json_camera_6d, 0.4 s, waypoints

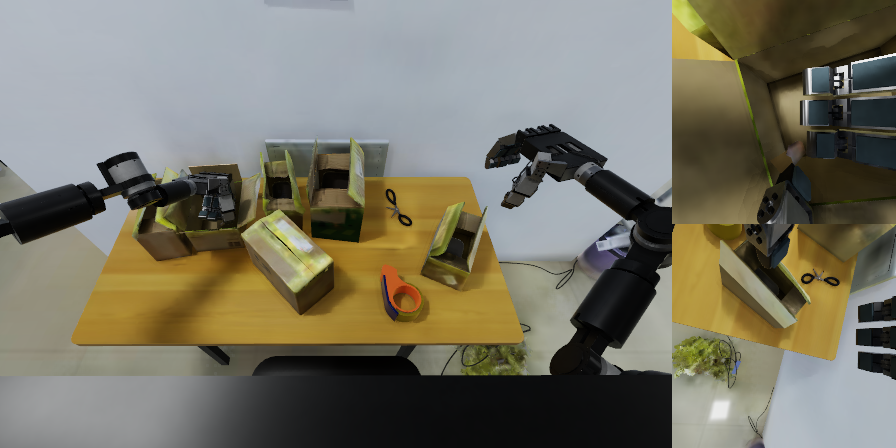R 426 -85 784, -7 71 70, -40 62 -68, 114, tips -111 -40 144, -162 -174 131, -136 -195 131, -109 -214 123. L -325 -10 959, 6 95 30, -49 -23 84, 16, tips -109 71 127, -94 93 119, -68 108 120, -46 127 114. Base. Head 0 54. Camera 860, 0 -58 -81
{"right": {"position": [0.426, -0.085, 0.784], "rotation": [0.916, 0.324, -0.239, -0.396, 0.621, -0.676], "gripper": 0.114, "thumb": [-0.111, -0.040, 0.144], "index": [-0.162, -0.174, 0.131], "middle": [-0.136, -0.195, 0.131], "ring": [-0.109, -0.214, 0.123]}, "left": {"position": [-0.325, -0.010, 0.959], "rotation": [-0.868, 0.196, -0.457, -0.493, -0.230, 0.839], "gripper": 0.016, "thumb": [-0.109, 0.071, 0.127], "index": [-0.094, 0.093, 0.119], "middle": [-0.068, 0.108, 0.120], "ring": [-0.046, 0.127, 0.114]}, "base": [0.000, 0.000, 0.000], "head": [0.001, 0.948]}

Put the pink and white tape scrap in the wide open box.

{"right": {"position": [0.426, -0.085, 0.785], "rotation": [0.916, 0.323, -0.238, -0.395, 0.620, -0.678], "gripper": 0.114, "thumb": [-0.112, -0.040, 0.144], "index": [-0.161, -0.173, 0.131], "middle": [-0.136, -0.195, 0.131], "ring": [-0.109, -0.214, 0.123]}, "left": {"position": [-0.330, 0.002, 0.975], "rotation": [-0.870, 0.184, -0.456, -0.490, -0.238, 0.839], "gripper": 0.016, "thumb": [-0.108, 0.071, 0.127], "index": [-0.094, 0.093, 0.120], "middle": [-0.068, 0.108, 0.120], "ring": [-0.045, 0.127, 0.114]}, "base": [0.000, 0.000, 0.000], "head": [0.000, 0.946]}
